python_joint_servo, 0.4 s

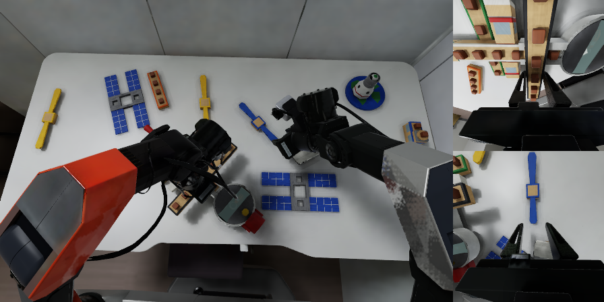R joints 20 128 -80 8 10 -17, 438 -102 68, 37 34 -87, 69 -73 0, 42. L joints -38 124 -83 44 2 -1, 290 109 70, 1 -1 -100, -59 -81 0, 31. Camera 178 23 690, 32 2 -95, 8 -100 0
right.servo_j([0.350, 2.226, -1.405, 0.148, 0.180, -0.298])
right.gripper.move(0.042)
left.servo_j([-0.663, 2.160, -1.441, 0.771, 0.037, -0.010])
left.gripper.move(0.031)

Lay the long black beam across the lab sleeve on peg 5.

right.gripper.move(0.041)
left.servo_j([-0.661, 2.164, -1.441, 0.771, 0.038, -0.009])
left.gripper.move(0.000)
